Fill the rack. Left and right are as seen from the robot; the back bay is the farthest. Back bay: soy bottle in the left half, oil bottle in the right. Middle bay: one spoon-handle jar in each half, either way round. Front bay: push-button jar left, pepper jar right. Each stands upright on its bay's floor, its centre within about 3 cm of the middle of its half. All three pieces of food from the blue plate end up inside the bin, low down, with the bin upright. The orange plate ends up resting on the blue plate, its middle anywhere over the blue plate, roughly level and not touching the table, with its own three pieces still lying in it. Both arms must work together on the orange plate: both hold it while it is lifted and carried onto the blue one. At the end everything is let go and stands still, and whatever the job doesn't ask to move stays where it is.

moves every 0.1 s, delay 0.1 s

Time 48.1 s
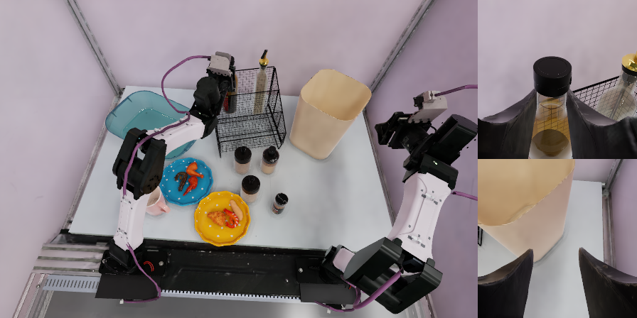C559 R608640368493527596600502506045 L493643431525479594597500474028

L498535505
L498533506
L498529506
L498526505
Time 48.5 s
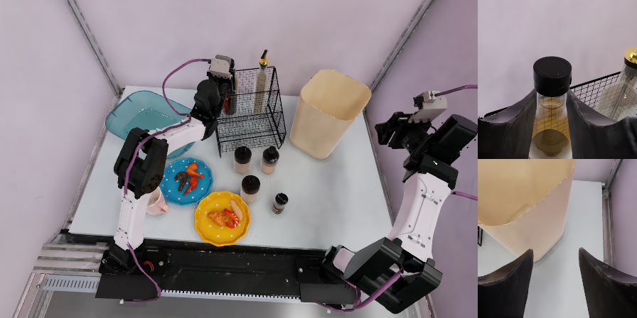C559 R608640368493527596600502506045 L493645431525479594597500474028

L497524505
L497524505
L497525505
L498524504
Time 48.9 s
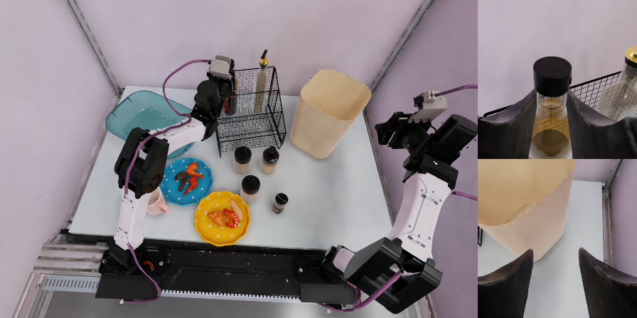C559 R608640368493527596600502506045 L493646431525478594597500474028

L498519503
L499509502
hold
hold
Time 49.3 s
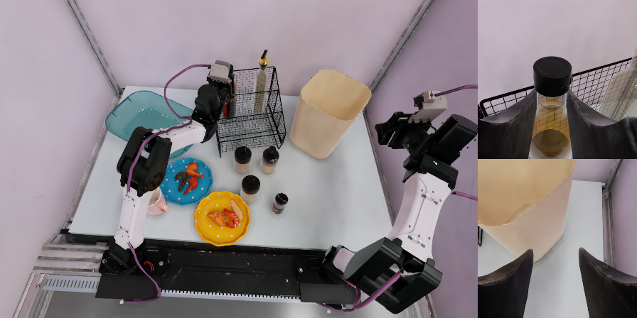C559 R608640368493527596600502506045 L492652432525481595597500475028

hold
hold
L500499500500500500520
L500499500500500500520
L500500500500500500518
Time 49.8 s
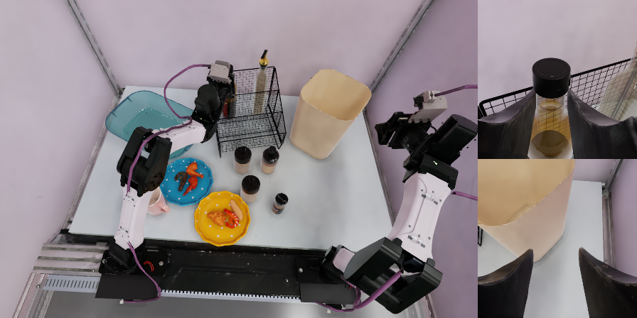C559 R608640368493527596600502506045 L492651432525479595597499474038

L501507500497500502500
L501511501495500503500
L501511501495500503500
L501511501495500503500
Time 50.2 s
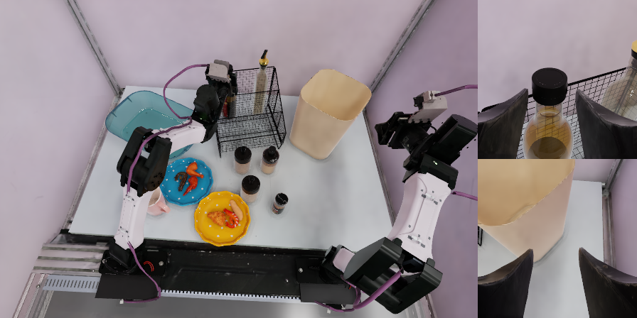C559 R608640368493527596600502506045 L492649432525477594597499474048

R492502500500498500500 L498506493496500502500
R484504500 L496500484
R470509499500495500500 L490496474
R458511498500493499500 L484490466498500501500
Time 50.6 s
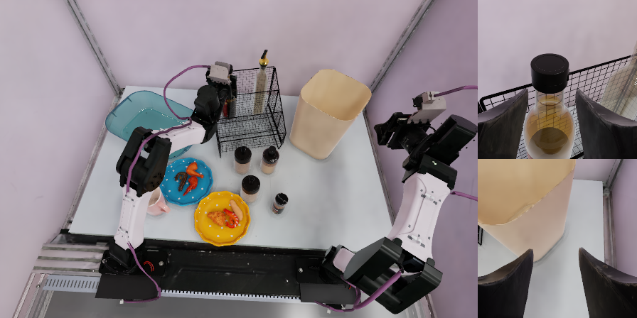C559 R607642368492528596600502507045 L492653430525482595597500474048

R453508497501493499500 L482483463499500500500
R454505497502494499500 L474485468496500500494
R456506497503495499500 L466494475492500501494
R457509498502495500500 L459508481488500502495
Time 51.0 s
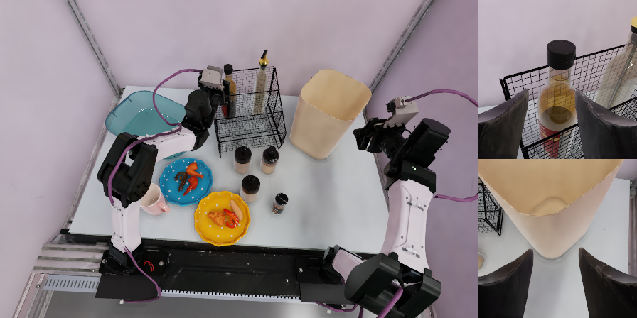C559 R592646367483529594598501517045 L486650421526485595597500474045

R469506499502497500500 L466515488488500503500
R470504499502498501500 L467520487487501503500
R468505499502498500500 L469521484485502504500
R460507498502496500500 L464522480484502504500
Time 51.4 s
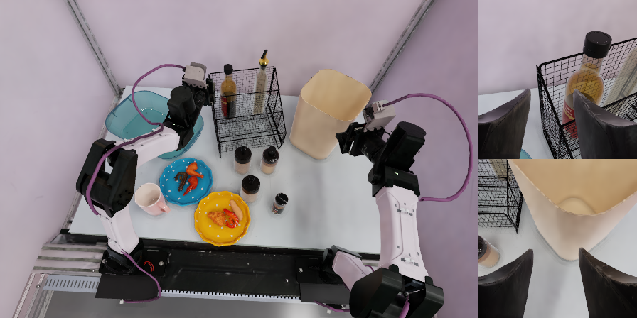C559 R580650367476529593597501524045 L474651418525495597597500475042

R468504499502497500500 L469515483487501503500
R470504499502498501500 L468513483488501503492
R470505500502499501500 L469516482486502503492
R461507499502497501500 L462522480483502504495
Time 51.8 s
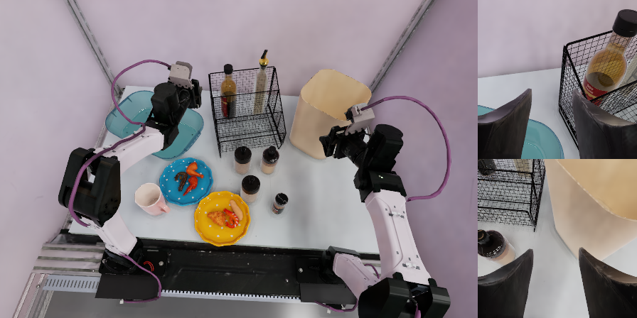C559 R569654367470529591595501531045 L463652414525506597597500475038

R469504499503498501500 L468519483486502503500
R471503500503499501500 L468518481486502503500
R470503500503499501500 L470519480485503504500
R461505500503497501500 L464521478483503505500
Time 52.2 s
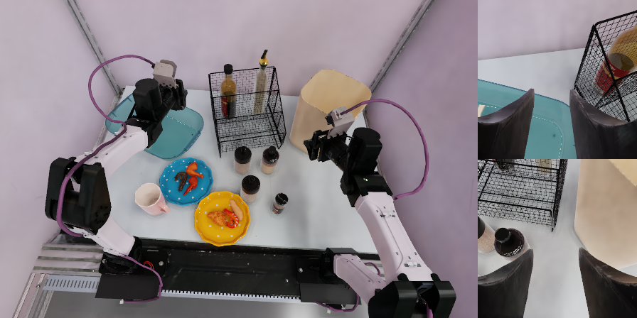C559 R557658366464530588593501537045 L451654411524518595597499476035

R469504500503498501500 L470517482487503504500
R471507502502499501500 L470513482488503504495
R470508503501499502500 L471509482489504504495
R461510502501497502500 L465508481488504505500
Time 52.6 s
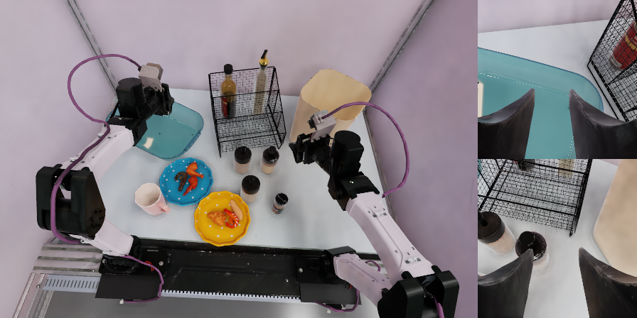C559 R546660365458529586590500543045 L439659406524532592597498476033

R469508502 L471501485492503505500
R470508502502499502500 L471500485493504505500
R469507503502499502500 L472503483492505504500
R460508502502497502500 L464505481491504504500
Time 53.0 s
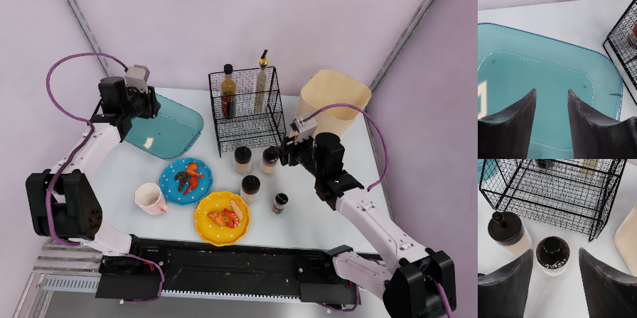C559 R535664365453529583587500549045 L428661402523543588597498476031

R468507501502498502500 L470503485493503504500
R471505502502499502500 L475503485493504504500
R475501503503500502500 L481503486494505504500
R473501502503499502500 L480503487495505503500
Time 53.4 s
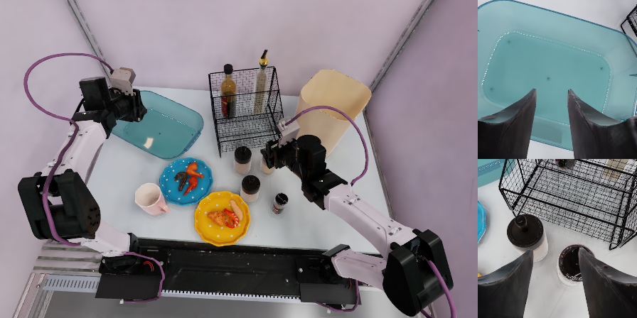C559 R524668365449530580584500554045 L417663398521550584597498477031

R475501502502499502500 L479505489495504503500
R479497503503499503500 L484505491495504503500
R484494504503500503500 L490504493496505502500
R485491504503500504500 L492505495497504502500
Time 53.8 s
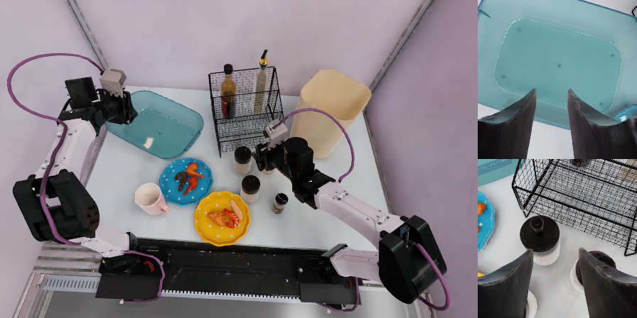C559 R517672365446531578582499557045 L410663395521554581597499476031

R486490503503501503500 L492508496497504501500
R486490503503501503500 L492508497497503501500
R486489503503501503500 L493507498497503501500
R486488504503500504500 L493507499497503501500
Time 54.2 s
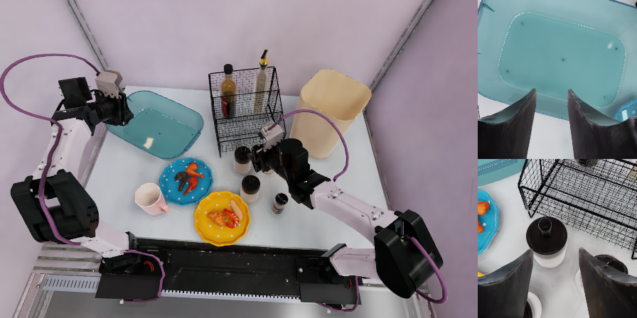C559 R514674364445532577581499558045 L408664393521556580597499475031

R488487505503501504500 L494508500497503501500
R490485505504501504500 L496509501497503501500
R491484505504501504500 L498509501498503501500
R492483505504501504500 L500508502498502501500
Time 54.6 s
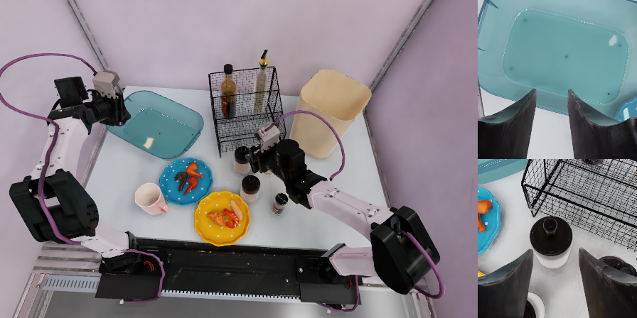C559 R513675364444532577581500559045 L406664392521557579597499475031

R493483505504502504500 L500507502
R494484504503502503500 L500507502
R494485504503501503500 L500507502
R495486504503501503500 L500507502
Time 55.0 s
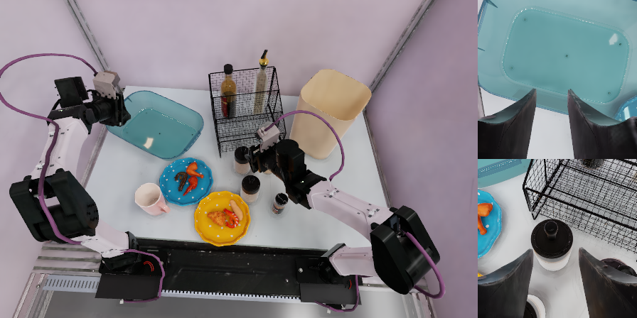C559 R512674365444530577581500559045 L406664392521558579597500474031

R497491503502501502500 L500505502
R498496502 L500502501
hold
L500497501
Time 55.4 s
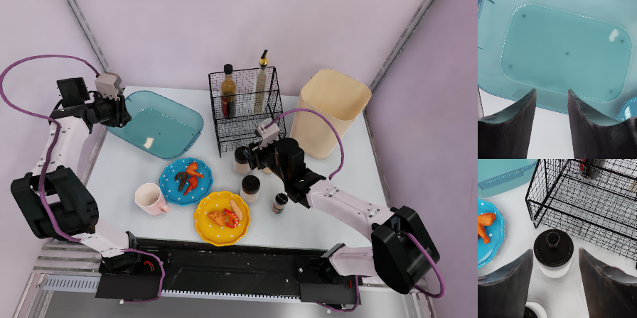C559 R511671366444527578581500558045 L406666392522559578596500473031

L500498500
hold
hold
hold
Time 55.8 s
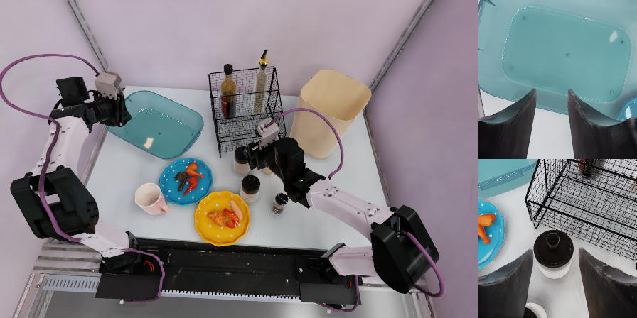C559 R511671366444527578581500558045 L406666393522559578596500473031

R496505503
R492509508
R488515513
R486516514
R487512514
R489506512
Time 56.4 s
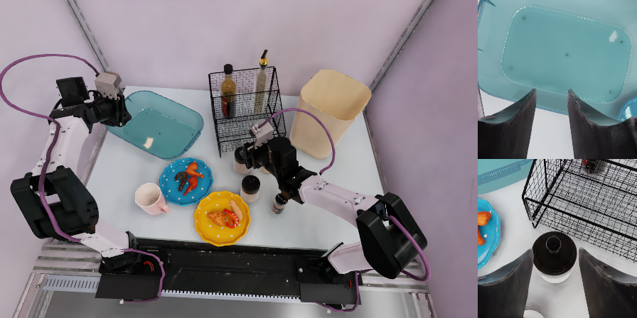C559 R508677369445530578581500558045 L406666393522559578596500473031

R491500511503500503500
R494497507503500503500
R495498506
R495500506
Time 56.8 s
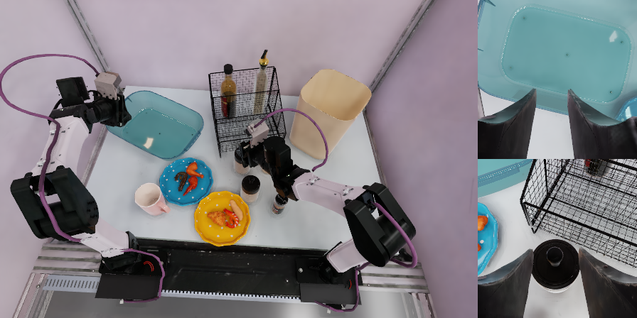C559 R505679372444529578581500558045 L406666393522559578596500473031

R495502506
R495504506
R495504506
R496501504
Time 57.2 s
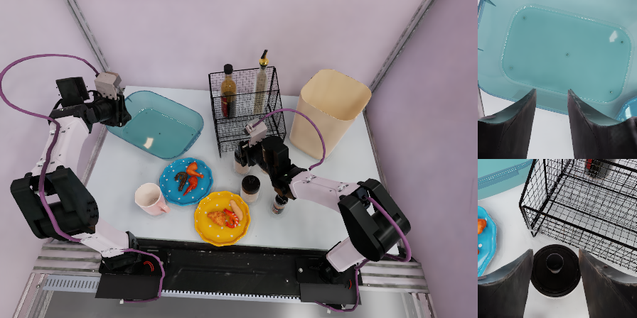C559 R504681374444528578581500558045 L406666393522559578596500473031

R497499503
R499498501
R499497501
R499498500
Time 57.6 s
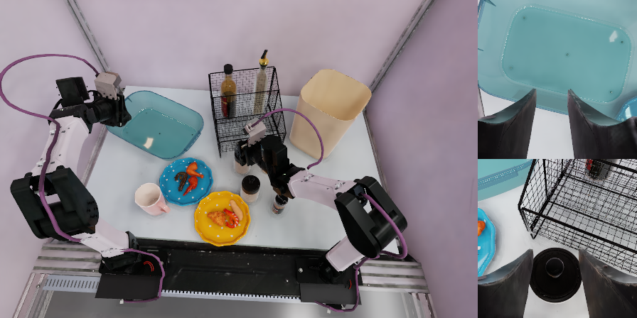C559 R504681375444528578581500558045 L406666393522559578596500473031

hold
hold
hold
hold
hold
